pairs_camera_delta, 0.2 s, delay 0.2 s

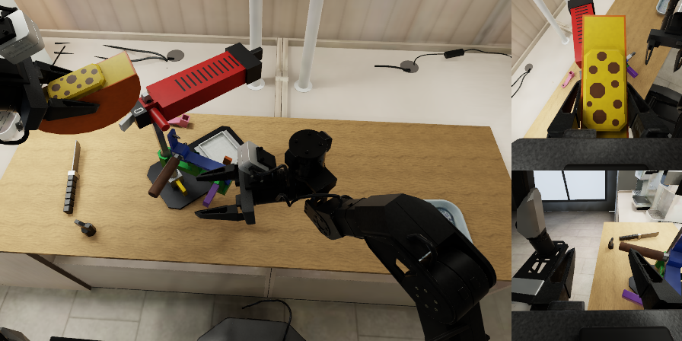R -89 42 579, -99 11 -1, -10 -81 59, 63. L -245 -111 490, 67 -9 74, 46 83 -32, 46. Camera 774, 0 -53 -85

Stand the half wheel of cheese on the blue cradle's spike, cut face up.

R: position x=+0 y=+0 z=+0 grip=+1 | L: position x=+35 y=+34 z=-10 rotation rx=+0.4 ry=+4.0 rz=+9.5 grip=-11
